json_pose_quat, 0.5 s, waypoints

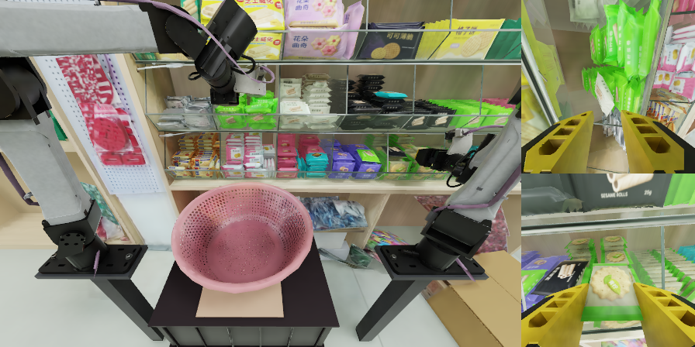R 324 -590 131, 98 -5 -17, -5 -100 -3, 54. L 300 84 339, 92 -3 -40, -40 -2 -92, 34. Camera -251 -1 428, 83 0 -55, 0 -100 0
{"right": {"position": [0.324, -0.590, 0.131], "rotation": [0.004, 0.763, -0.032, 0.645], "gripper": 0.054}, "left": {"position": [0.300, 0.084, 0.339], "rotation": [0.373, -0.591, 0.593, -0.400], "gripper": 0.034}}

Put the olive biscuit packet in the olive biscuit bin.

{"right": {"position": [0.346, -0.607, 0.124], "rotation": [0.030, 0.762, -0.046, 0.645], "gripper": 0.052}, "left": {"position": [0.311, 0.089, 0.338], "rotation": [0.404, -0.598, 0.579, -0.380], "gripper": 0.033}}
